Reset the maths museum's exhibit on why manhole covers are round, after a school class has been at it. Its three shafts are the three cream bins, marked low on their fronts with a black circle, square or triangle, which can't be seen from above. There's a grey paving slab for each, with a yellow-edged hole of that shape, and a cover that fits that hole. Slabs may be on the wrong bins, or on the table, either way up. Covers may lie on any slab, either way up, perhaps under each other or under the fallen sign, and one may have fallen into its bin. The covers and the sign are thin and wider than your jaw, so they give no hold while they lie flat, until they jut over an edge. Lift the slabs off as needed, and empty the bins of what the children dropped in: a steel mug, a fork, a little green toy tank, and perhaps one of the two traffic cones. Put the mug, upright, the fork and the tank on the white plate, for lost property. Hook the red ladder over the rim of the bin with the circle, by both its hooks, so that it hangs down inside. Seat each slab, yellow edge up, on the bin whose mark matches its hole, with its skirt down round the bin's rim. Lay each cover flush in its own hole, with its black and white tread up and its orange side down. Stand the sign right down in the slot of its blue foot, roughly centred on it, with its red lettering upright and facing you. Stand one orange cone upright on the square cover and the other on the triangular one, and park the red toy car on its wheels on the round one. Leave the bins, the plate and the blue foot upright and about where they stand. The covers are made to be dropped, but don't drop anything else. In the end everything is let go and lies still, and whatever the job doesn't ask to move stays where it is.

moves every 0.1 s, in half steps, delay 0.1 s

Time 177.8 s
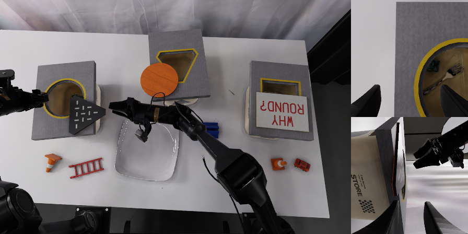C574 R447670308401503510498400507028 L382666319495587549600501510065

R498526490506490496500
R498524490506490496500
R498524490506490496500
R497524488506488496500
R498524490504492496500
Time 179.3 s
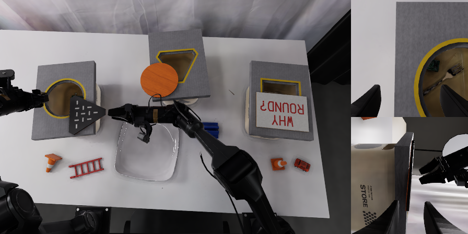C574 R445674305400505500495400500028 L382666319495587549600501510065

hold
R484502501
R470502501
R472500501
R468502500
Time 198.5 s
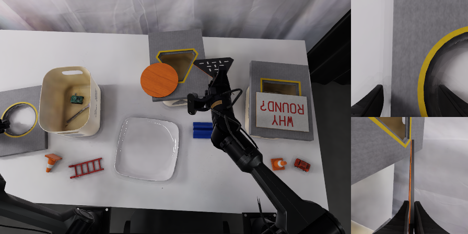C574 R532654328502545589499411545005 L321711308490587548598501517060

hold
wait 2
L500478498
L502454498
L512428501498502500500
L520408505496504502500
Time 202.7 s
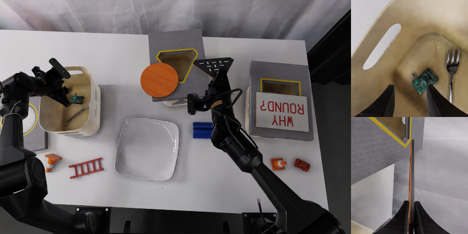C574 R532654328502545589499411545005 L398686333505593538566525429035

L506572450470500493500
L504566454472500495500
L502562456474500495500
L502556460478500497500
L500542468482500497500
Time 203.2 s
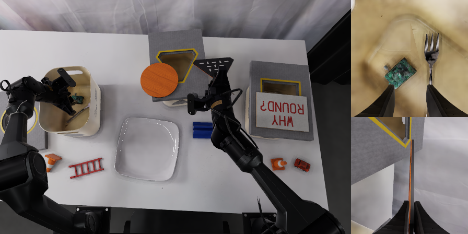C574 R532654328502545589499411545005 L399696326509597523566512426035

L499538472484498499500
L499534474486498499500
L499534474486498499500
L499534474486498497500
L499534474486498497500
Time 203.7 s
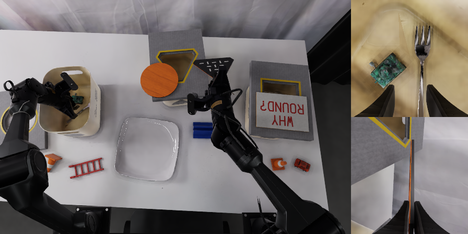C574 R532654328502545589499411545005 L400699324510598518566507425035

L497534474486498497500
L497532474488498499500
L495526478490498498500
L495522482492498500500
L495518484492498500500
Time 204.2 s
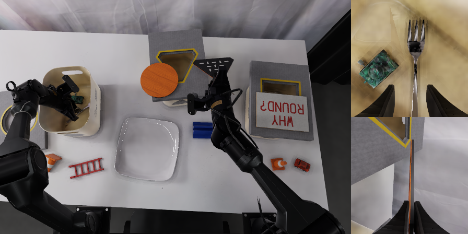C574 R532654328502545589499411545005 L400701322511598514566504425035

L495518484492498500500
L495518484494498500500
L497516486494498500500
L497514488
L496508494
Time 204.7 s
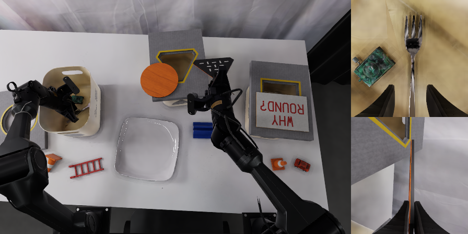C574 R532654328502545589499411545005 L400703320511599512566502425035

L498504498
hold
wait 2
L502514500
L504526500500504500500
L504524500
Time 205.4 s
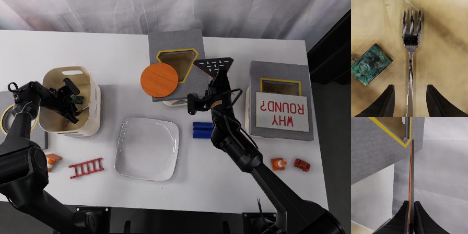C574 R532654328502545589499411545005 L400705319511599510567500425035

L504522506
L504518508
L504518510
L506518508
L506518508
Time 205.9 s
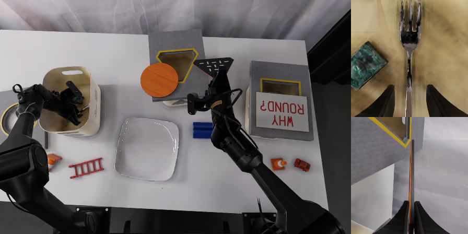C574 R532654328502545589499411545005 L399710319511599509566500425035

L508518510
L508514510
L508508510
L508504510
L510500508
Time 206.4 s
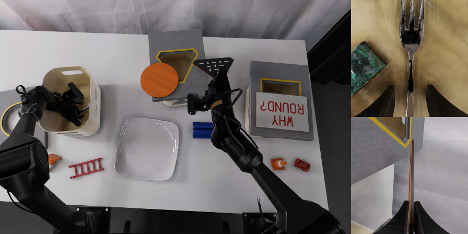C574 R532654328502545589499411545005 L399712319511599509566500425035

L510498508
L510498508
L508498510
L506498508
L504498506
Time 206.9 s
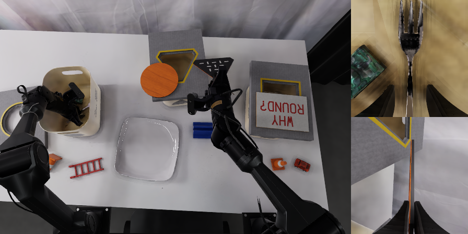C574 R532654328502545589499411545005 L400713319511599510566500425035

hold
hold
hold
hold
L498498500500500500466
L498498500500500500466
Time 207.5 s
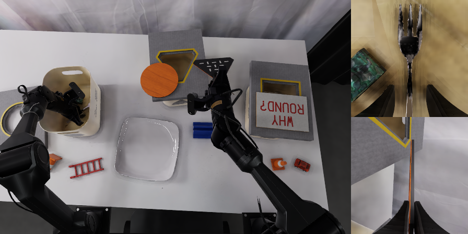C574 R532654328502545589499411545005 L400713319511599510566500424020

L500500500500500500481
L498500500
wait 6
L500480500
L500462500
L492436510506500504496
L487414517512498507496
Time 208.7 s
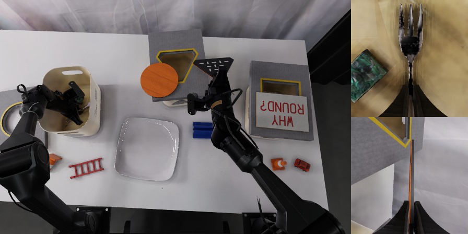C574 R532654328502545589499411545005 L401710320511599511565501424005

L487396531523500513496
L488388539527502517496
L492386544531506521496
L494386546533508520496
L492394546533508520496
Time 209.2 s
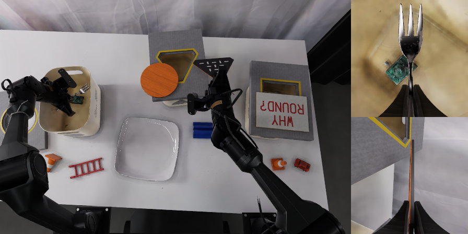C574 R532654328502545589499411545005 L398690328503596528562520424005

L486398551535508522496
L474412549533508522496
L466422546531508521496
L464448540525502513496
L466466538520498507496
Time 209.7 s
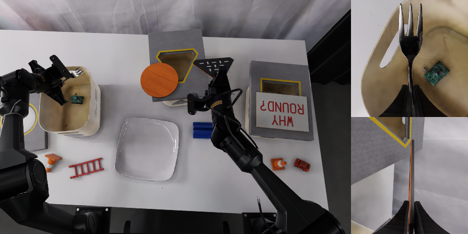C574 R532654328502545589499411545005 L395676338494589546554541427005

L485456519512498503496
L508442502504502502496
L541450482494508502496
L562462467488514505496
L580472460486518505496
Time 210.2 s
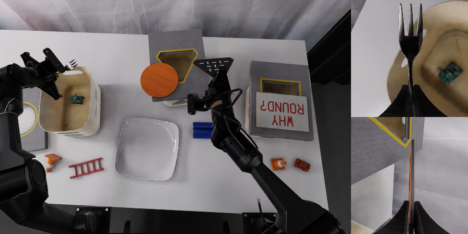C574 R532654328502545589499411545005 L397669338494588547551543426005

L584484458486518505496
L582496454484518505496
L582504450482518505496
L556504461486512503496
L556506461488512503496
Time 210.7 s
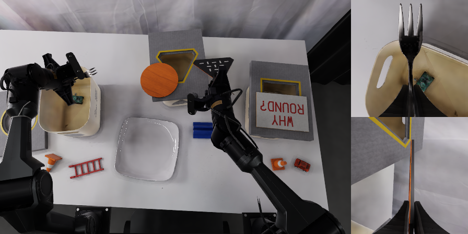C574 R532654328502545589499411545005 L414667332499592539538537415005

L562508459488514503496
L572510453486516505496
L556506461490512502496
L554510459490512502496
L558514457488514503496
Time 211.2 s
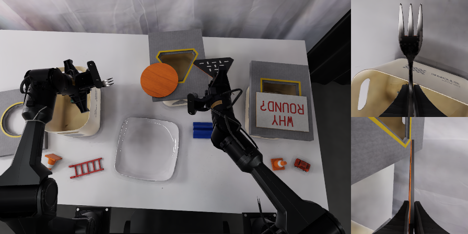C574 R532654328502545589499411545005 L426669326502594533529532410005

L568518451486518503496
L554512459488514503496
L552514459490514502496
L554520455488514503496
L564528449486518501496
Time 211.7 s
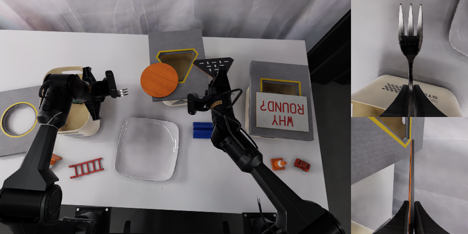C574 R532654328502545589499411545005 L439673319505596526518525405005

L548520460490512500496
L544526460490512500496
L550532456488514499496
L560540451486518497496
L546530462490514496496
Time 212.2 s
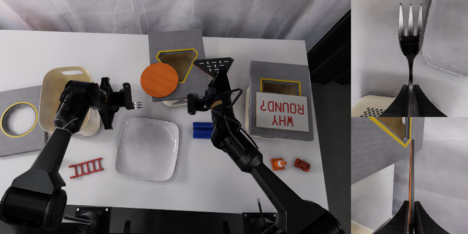C574 R532654328502545589499411545005 L450680311507598517507516402005

L544536466492512496496
L546546464490514496496
L556556457488516497496
L542546466490512496496
L540550466490512496496
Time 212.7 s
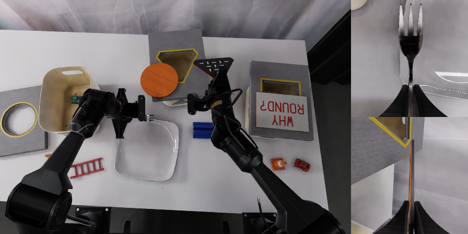C574 R532654328502545589499411545005 L460688303511599509498509400005

L540556464490512496496
L548566458488514497496
L536552466490510496496
L529550473492508496496
L523550477494506498496
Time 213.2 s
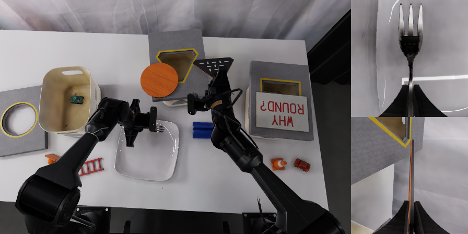C574 R532654328502545589499411545005 L467697298515599502490503401005

L521552479496506498496
L519548479496506498496
L513538483496506500496
L507532488
L504528490
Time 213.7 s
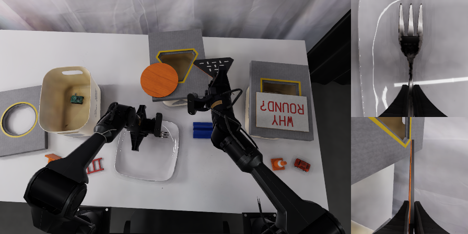C574 R532654328502545589499411545005 L471705295516599499487502401005

L502528492
L500526492
L500526492
L500526490
L500522490
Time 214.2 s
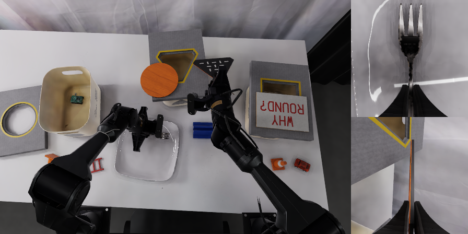C574 R532654328502545589499411545005 L471709295515599499486502401005

L500516490
L500510492
L500508492
L500506492
L500506492
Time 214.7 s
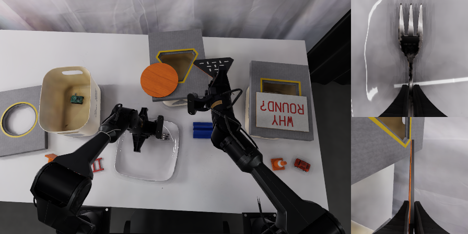C574 R532654328502545589499411545005 L471711295515599499486501401005

L500504494
hold
hold
L500500500500500498520
L500500500500500498520
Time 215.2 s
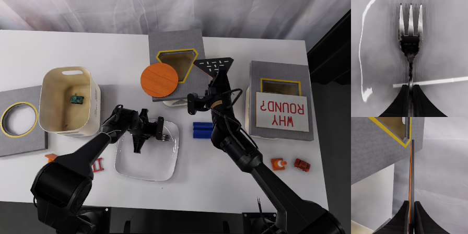C574 R532654328502545589499411545005 L471711294515599498486501401010

L498500500500500500514
hold
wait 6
L496476500
L492452502
L484422507502498500505
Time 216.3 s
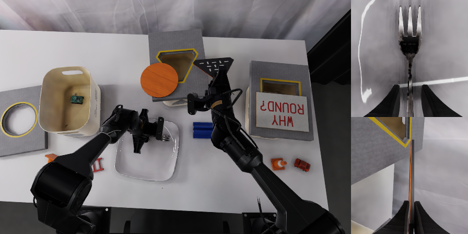C574 R532654328502545589499411545005 L471710293515599498485500401024

L477400515504496498505
L454394536512492499512
L435394555516488499510
L417402570522486501513
L408406577524484501508
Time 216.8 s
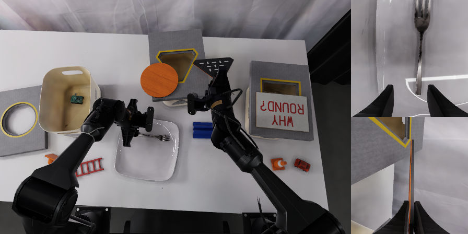C574 R532654328502545589499411545005 L461692301515599506492507401041

L417422568524486501512
L427432560522488501508
L436440553520490501500
L456454540514494499500
L456454538514494499508
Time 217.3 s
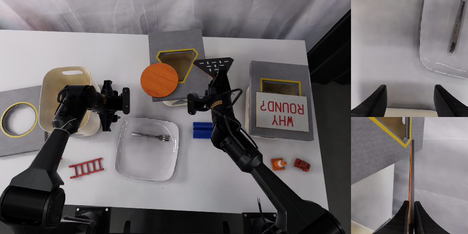C574 R532654328502545589499411545005 L445681314513597521501521402052

L450452542516492501508
L440450549518490501505
L456460538516492499500
L452464540516492499508
L448464545516492499508
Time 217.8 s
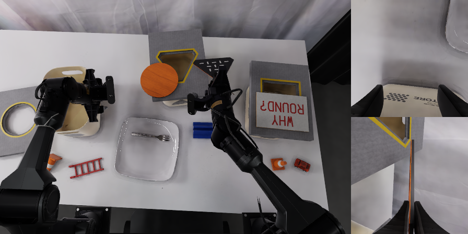C574 R532654328502545589499411545005 L435675321511595530507529405063

L439456555520490501500
L454464546516492499500
L454468546518492499500
L446468549520492499500
L437466557522490499500
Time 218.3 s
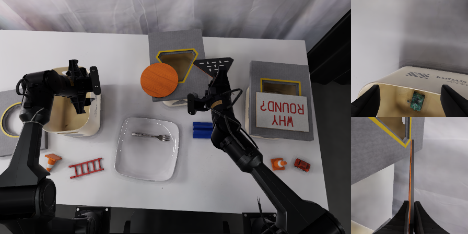C574 R532654328502545589499411545005 L424669329507592539512538408067

L450470546518492499500
L450472546518492499500
L444474551520492499500
L433470557524490501500
L446474547520492501500
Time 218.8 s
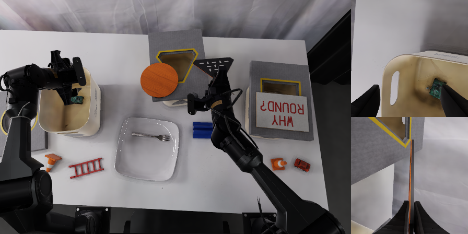C574 R532654328502545589499411545005 L411666337504587549517547414067

L446478547520492501500
L440482549522492499500
L431484555524490499500
L444484545520492499500
L460510536516494499500
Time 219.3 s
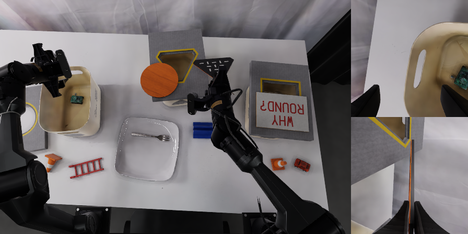C574 R532654328502545589499411545005 L398666345500582558522556420067

L469536529514496499500
L475548527512496499500
L484560497500498496500
L495560470488500495500
L502552462484500495500
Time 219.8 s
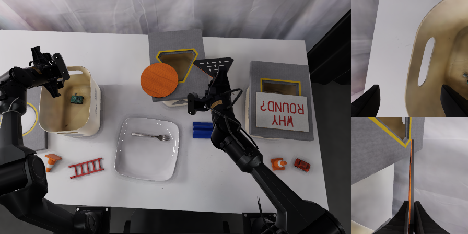C574 R532654328502545589499411545005 L394676346500581559523557421067

L506554458480500493500
L508560456476502493500
L506558458476502493500
L504562462476502493500
L504562466476502493500
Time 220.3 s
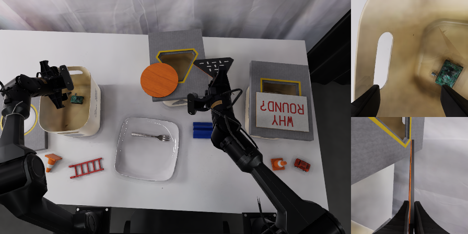C574 R532654328502545589499411545005 L396688338504588546524544414067

L505558470478500493500
L505550474482500495500
L503532482488500497500
L503526486490500496500
L503522488490500496500
